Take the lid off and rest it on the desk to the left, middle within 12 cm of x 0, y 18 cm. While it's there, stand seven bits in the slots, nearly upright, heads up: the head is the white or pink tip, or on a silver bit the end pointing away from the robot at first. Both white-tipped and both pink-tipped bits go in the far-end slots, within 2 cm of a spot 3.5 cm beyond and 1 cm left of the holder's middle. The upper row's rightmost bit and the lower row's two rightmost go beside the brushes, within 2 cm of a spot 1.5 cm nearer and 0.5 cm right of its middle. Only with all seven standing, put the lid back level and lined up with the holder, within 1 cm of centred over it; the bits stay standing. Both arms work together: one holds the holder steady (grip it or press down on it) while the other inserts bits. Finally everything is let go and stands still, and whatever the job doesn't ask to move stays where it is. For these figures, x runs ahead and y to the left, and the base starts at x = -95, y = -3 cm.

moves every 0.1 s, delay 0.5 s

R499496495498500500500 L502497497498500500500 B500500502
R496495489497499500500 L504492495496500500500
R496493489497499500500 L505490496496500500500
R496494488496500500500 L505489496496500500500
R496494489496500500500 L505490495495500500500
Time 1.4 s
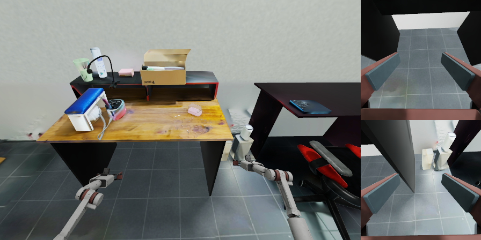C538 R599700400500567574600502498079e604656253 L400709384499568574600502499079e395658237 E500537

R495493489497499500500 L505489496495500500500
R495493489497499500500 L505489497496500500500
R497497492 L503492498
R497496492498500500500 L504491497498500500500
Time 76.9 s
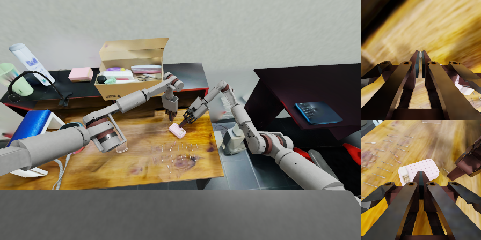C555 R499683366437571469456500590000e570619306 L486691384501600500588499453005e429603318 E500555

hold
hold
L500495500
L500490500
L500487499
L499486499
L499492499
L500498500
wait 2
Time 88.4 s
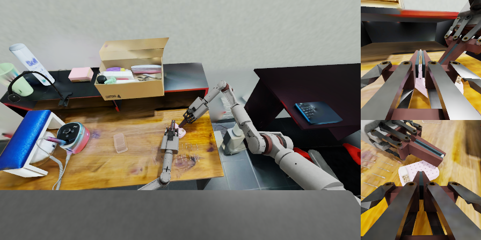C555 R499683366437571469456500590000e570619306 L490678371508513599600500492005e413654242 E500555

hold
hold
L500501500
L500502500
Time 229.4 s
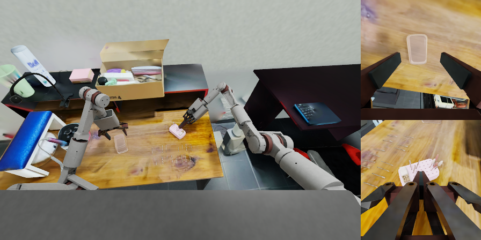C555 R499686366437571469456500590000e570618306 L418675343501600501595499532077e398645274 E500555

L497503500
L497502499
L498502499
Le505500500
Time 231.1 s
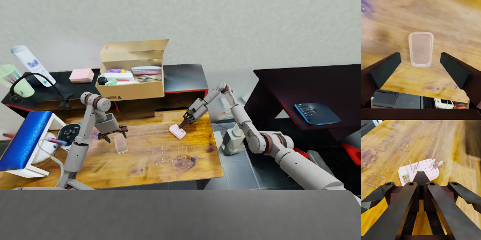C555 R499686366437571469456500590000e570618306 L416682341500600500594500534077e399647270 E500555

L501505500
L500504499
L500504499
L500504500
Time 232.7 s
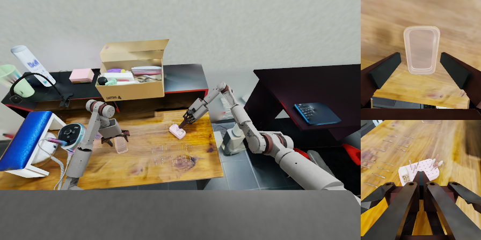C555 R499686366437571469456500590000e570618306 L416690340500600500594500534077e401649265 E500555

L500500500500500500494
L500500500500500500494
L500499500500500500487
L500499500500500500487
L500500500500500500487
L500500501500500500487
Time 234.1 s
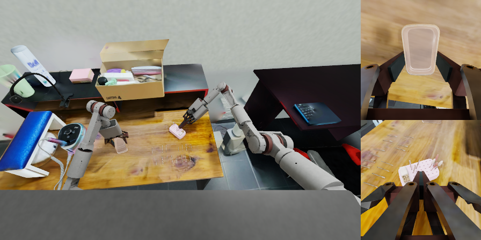C555 R499686366437571469456500590000e570618306 L416690340500600500594500534056e401649264 E500555

R499497500 L500486501500498500500
R499496500 L501486501
R500496500 L501486501
R499496500 L501489501501499500500
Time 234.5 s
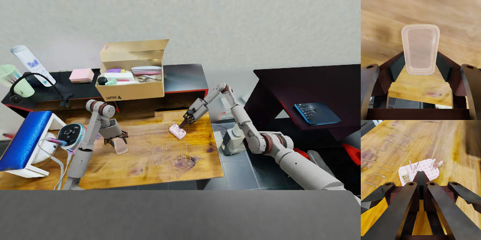C555 R499686366437571469455499589000e570619306 L416687339500600499594500535056e402649265 E500555

R503495503 L505491503501498500500
R507494504 L509492504500498500500
R508492505 L511491505500498500500
R508492505 L512491504500498500500
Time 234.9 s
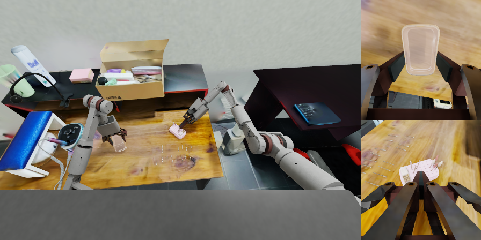C555 R500685365437571469455499589000e571619306 L416681339500600499593501536056e404648268 E500555

R508493506 L511491504500497500500
R509493505 L511492504
R509492505 L512492504500498499500
R508493505 L512494504500498500500
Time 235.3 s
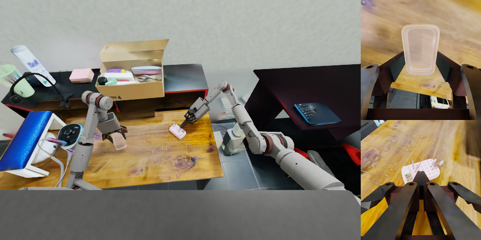C555 R502684366438572468455500589000e571619306 L419678341500600500592500540056e407647271 E500555

R508493506 L513497505500498500500
R508494506 L514498505500498500500e500497506
R508494505 L514498505500498500500e498497507
R509494505 L512498505500498500500
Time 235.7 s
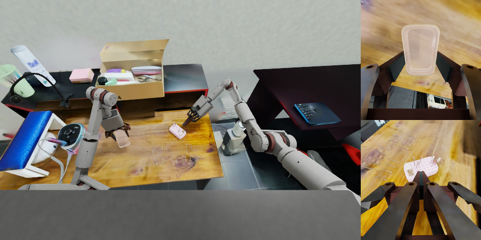C555 R506681367438572468455500589000e573618308 L424674342500600500590500543056e411645274 E500555

R508493505 L513498504
R508493505 L514498505500498500500
R506495505 L511499504e497497506
R507496504 L510499503500498500500e494497506
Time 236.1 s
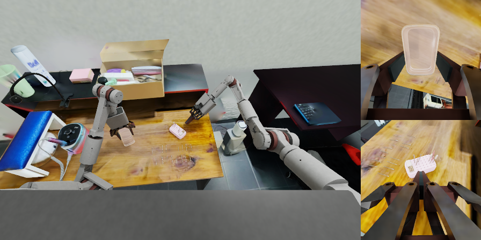C555 R510679370438572469455501589000e575616309 L430673344500600499589500546056e414644277 E500555

R508495505 L510498505
R508495506 L513498505501498500500
R509495506 L514498505
R509495505 L514498504500498500500e498496508
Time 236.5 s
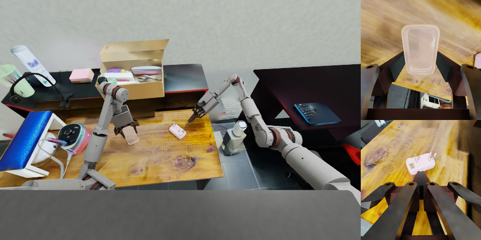C555 R513677371438572469455501590000e577615311 L436673346500600499588500548056e416642279 E500555

R509495505 L514498504e496495510
R509494505 L511498505500498500500
R506495504 L509498504
R506496505 L510498504500499500500
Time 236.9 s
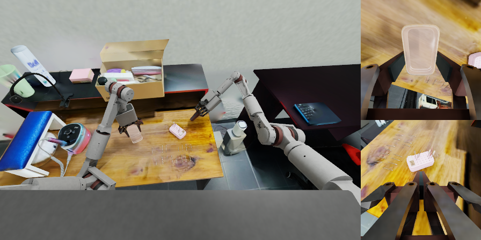C555 R516676373438572469455501590000e579613312 L439672348500600500586500551056e416641281 E500555

R508496505 L512499504500498500500e496495509
R509495505 L514498504e494494511
R509495506 L512498505500498501500
R509495506 L512498505
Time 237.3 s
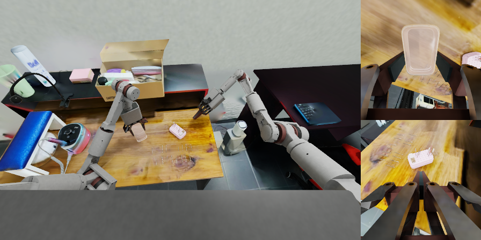C555 R521674375438572469455501590000e582611314 L445672349500600500584500554056e416640284 E500555

R509495506 L514498505500498500500
R508495505 L514498505e497494510
R506495504 L510499503500499499500e490494511
R507496505 L507499504500498500500
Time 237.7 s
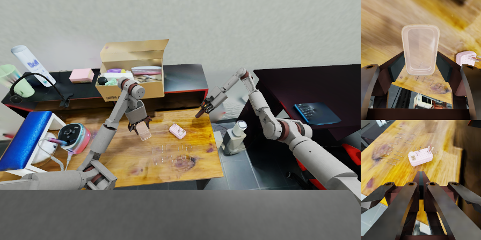C555 R524673377438572468455501589000e584609316 L450671351500600499582501557056e417638287 E500555

R508495505 L511498505
R509494505 L514498505500498500500
R509495505 L514498505500497500500e498492511
R509495506 L514498504e495491512
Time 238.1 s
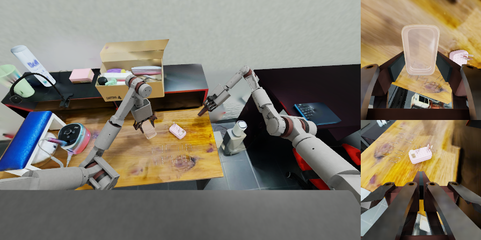C555 R528672379438572469455501590000e586607318 L457671353501600500581500558056e419635290 E500555

R509495506e505486508 L511498505501499501500
R509495506 L512498505500498500500
R505495504 L510498503
R503497503 L511498504500498500500e495492511
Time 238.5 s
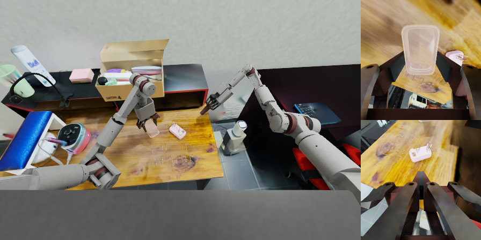C555 R531670380438572469455501590000e588604320 L462670355501600499579500562056e420633293 E500555

Re501494503 L513499505e494490513
R499498500 L511498506501498501500
R498498500 L512498505
Re501496502 L514498504500498500500
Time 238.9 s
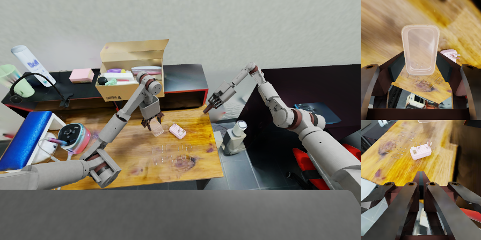C555 R535669382438572468455501589000e590600321 L466670357500600499578500563056e420630297 E500555

L513498504e498489512
R499498501 L514497505500498500500e496487514
L507498505
L509499504500498500500
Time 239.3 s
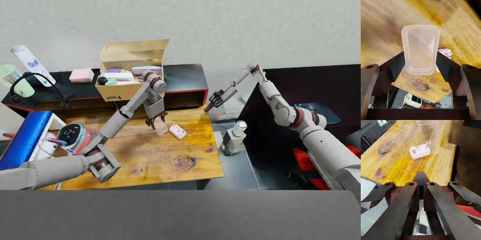C555 R536668383438572469456500590000e590599322 L471669359500600499575500566056e421627300 E500555

L513499504
L514498504500498500500e499488511
L513498504500497500500e497486513
L510498506
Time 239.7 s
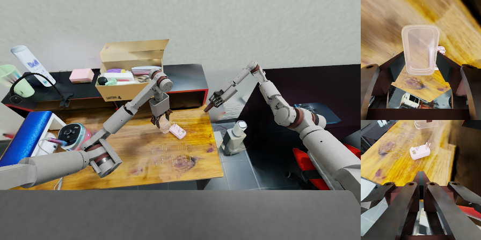C555 R536668383437571469456500590000e590599322 L476669361500600500573500568056e422623304 E500555

L512499505500498500500
L513498504
L510499503500498500500e498488510
L509502501e494489511
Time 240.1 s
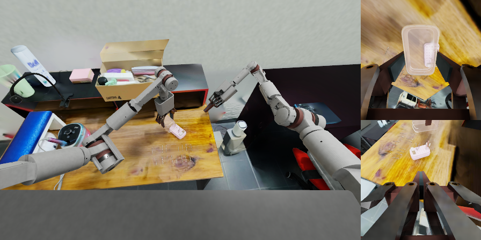C555 R536668383437571469456500590000e590599322 L483668362500600499571500571056e424620307 E500555

L504504501
L505505499
L505504499500499500500
L505504499e498496504
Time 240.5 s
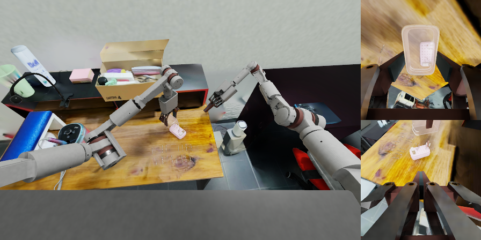C555 R536668383437571469456500590000e590599322 L489668363501600499569500573056e426617309 E500555

L505504499e496495505
L503503500500499501500
L503503500
L503503500
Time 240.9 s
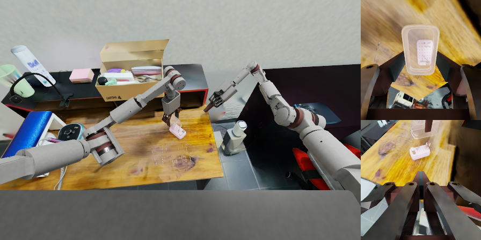C555 R536668383437571469456500590000e590599322 L490670364500600499568500574056e425614311 E500555

L503502499
L503502499
L503503499500499500500e497498502
L503503499e497498502
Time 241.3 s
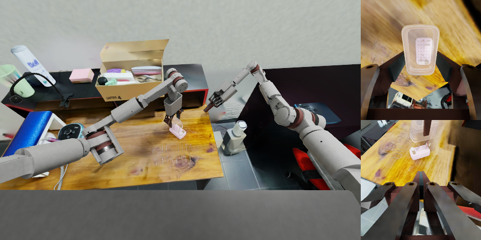C555 R536668383437571469456500590000e590599322 L492672363500600499567501574056e426613312 E500555

L503502500
L503502500
L503503499500499500500
L503503499
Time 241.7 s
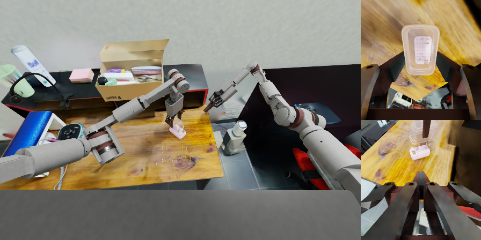C555 R536668383437571469456500590000e590599322 L493672363500600499567501574056e427613312 E500555

L503502499
hold
hold
hold
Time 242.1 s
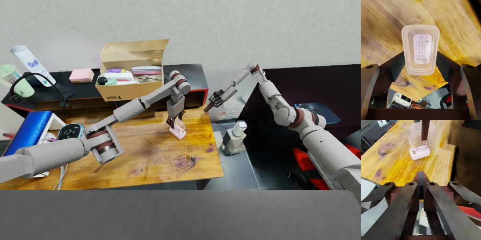C555 R536668383437571469456500590000e590599322 L494674363500600499566501575056e427612312 E500555

hold
L500502500
L501504500
L502504499500501500500
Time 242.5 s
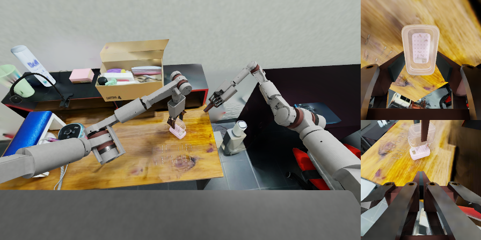C555 R536668383437571469456500590000e590599322 L495674363500600499566501575056e428612312 E500555

L502503499
L501504499
L501503499
L501503499
L500504500
L500504500
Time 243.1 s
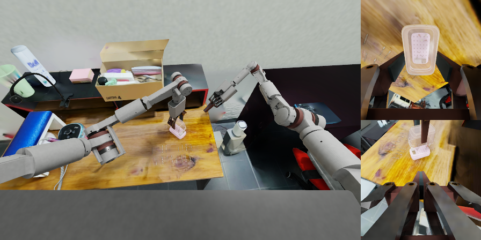C555 R536668383437571469456500590000e590599322 L496675363500600500566500575056e428612312 E500555

L500504500
L500504500
L500504500
L500502500
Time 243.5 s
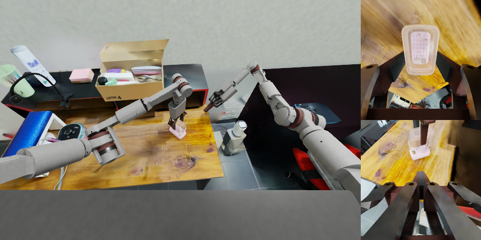C555 R536668383437571469456500590000e590599322 L496677363500600500566500575056e428613312 E500555

hold
hold
hold
L500502499500501500500
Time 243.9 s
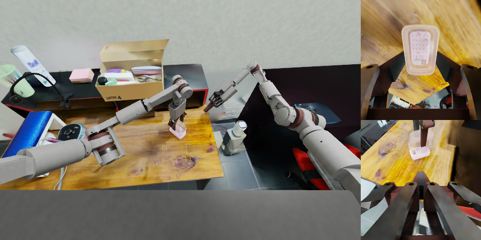C555 R536668383437571469456500590000e590599322 L496679363500600500566500575056e428613311 E500555

L500503499
L500504498500501500500
L500504498
L500503499500501500500
L500504499
L500504500
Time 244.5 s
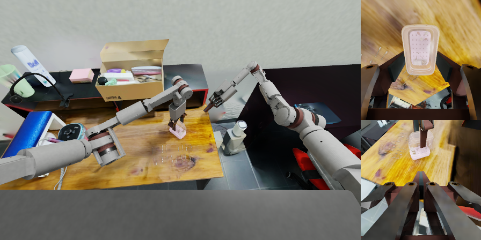C555 R536668383437571469456500590000e590599322 L496679362500600499567500575056e428614311 E500555

L499504500
L499504500
L500502500
hold
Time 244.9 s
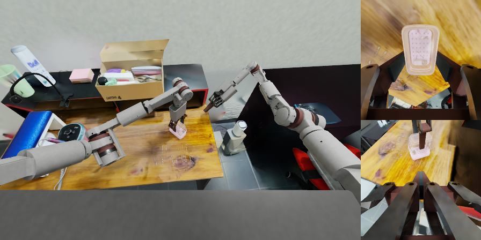C555 R536668383437571469456500590000e590599322 L497681362500600500568500574056e428614311 E500555

hold
hold
L499501500
L499501501
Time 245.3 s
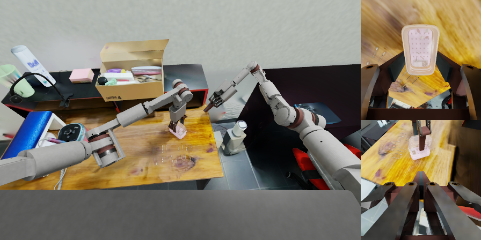C555 R536668383437571469456500590000e590599322 L497683362500600500568500574056e428615310 E500555

hold
L500501500
hold
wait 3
L500502500
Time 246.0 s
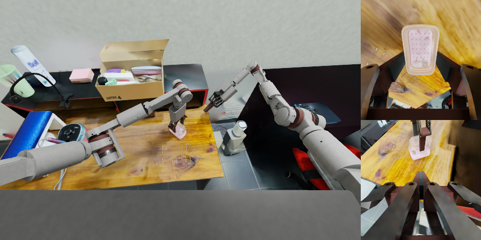C555 R536668383437571469456500590000e590599322 L496683362500600500568500574056e428615310 E500555

L500503500
L500502500
L500503500
L500504500
L500504500
L500504500
L500504499
L500502499
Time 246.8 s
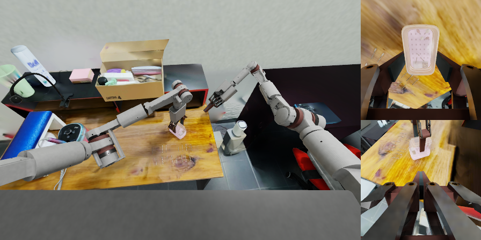C555 R536668383437571469456500590000e590599322 L496684362500600500568500574056e428615310 E500555

hold
hold
hold
hold
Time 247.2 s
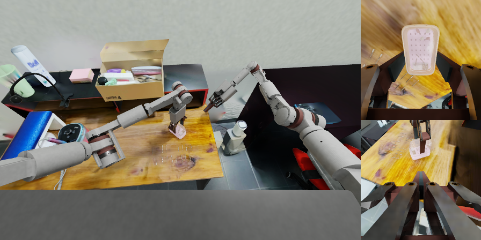C555 R536668383437571469456500590000e590599322 L496686362500600500568500574056e428615310 E500555

L500500500500500500522
L500500500500500500522
L500500500500500500517
hold
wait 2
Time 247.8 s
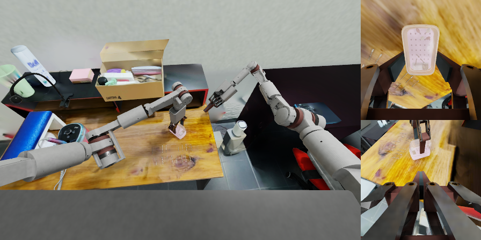C555 R536668383437571469456500590000e590599322 L496686362500600500568500574060e428616310 E500555

hold
L500494500
L500488500
L500486501
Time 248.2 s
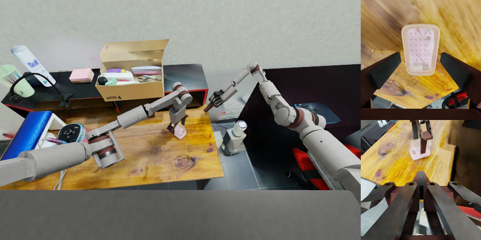C555 R536668383437571469456500590000e590599322 L496686362500600500568500574077e428616310 E500555

L500485501
L500485501
L500485501
L500486500
L501489500
L497490502
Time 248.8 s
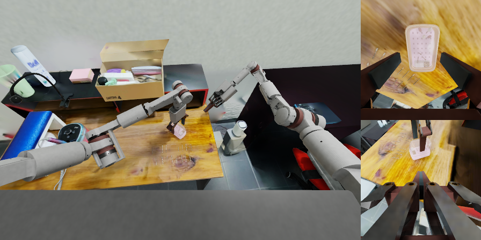C555 R536668383437571469456500590000e590599322 L496683361500600499568501573077e428615310 E500555

L492490503
L490490504
L490491504
L490490503
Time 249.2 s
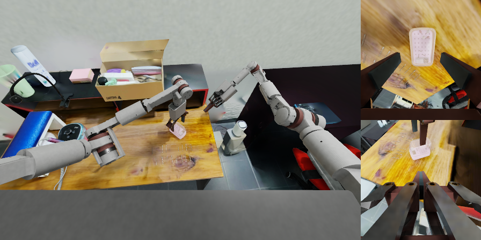C555 R536668383437571469456500590000e590599322 L496677361500600499568501573077e427614311 E500555

L490490503
L491491504
L491493504
L491496503
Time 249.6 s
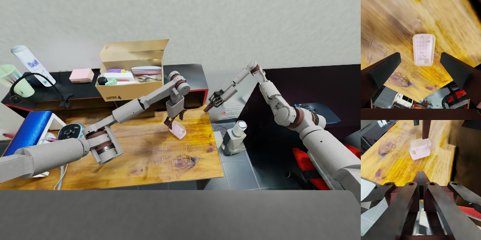C555 R536668383437571469456500590000e590599322 L492673363500600499568501573077e425613313 E500555

L491497503
L492498503
L493498503
L493498502
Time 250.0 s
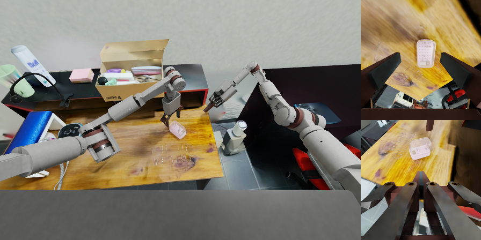C555 R536668383437571469456500590000e590599322 L488669364500600499568501573077e422612314 E500555

L494498502
L495498502
L496498502
L496499501
